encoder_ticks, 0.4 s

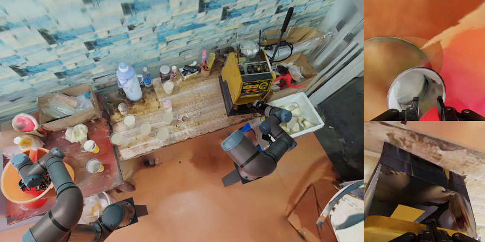R joints 20 -112 146 -128 -44 -84, 402 -595 169, 70 21 -68, -28 96 1, 0. L joints 118 -82 110 -104 -76 304, 299 832 133, -32 11 -94, -94 11 33, 30. Camera -83 74 1511, 36 -12 -93, -32 -95 0
2279,775,3714,592,1552,1090,0,3390,1121,3299,860,1181,5510,30

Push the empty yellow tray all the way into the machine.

2285,782,3712,580,1552,1099,0,3390,1121,3299,860,1181,5510,30
